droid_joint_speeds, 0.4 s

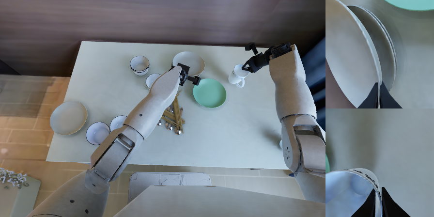R joints -28 -22 2 56 33 -36 66, 714 -394 122, 32 30 -90, 60 -80 -5, 8. L joints 24 4 -37 -65 -72 8 44, 692 -59 83, 57 -25 -78, -71 32 -62, 3. Torso joints -442. Base. Head 0 67. Camera 159 60 841, 39 -1 -92, 1 -100 1

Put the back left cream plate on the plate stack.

[0.00, 0.00, 0.01, 0.01, -0.01, 0.00, 0.01, 1.00, 0.01, 0.00, 0.00, 0.00, 0.00, 0.00, -0.01, 1.00, 0.000, 0.000, 0.000, 0.000, 0.00, 0.00]
